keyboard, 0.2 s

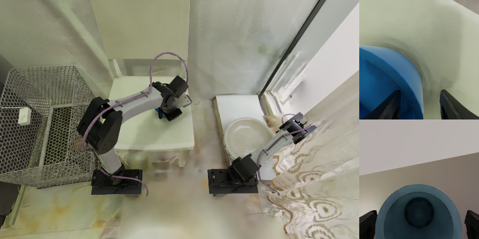R 699 1178 399, 59 80 -12, -19 -1 -98, 84. L -23 809 450, 11 96 24, 55 15 -82, 37. Camera 1232, 1 89 46, 100 -2 0

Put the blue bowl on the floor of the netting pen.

R> a1
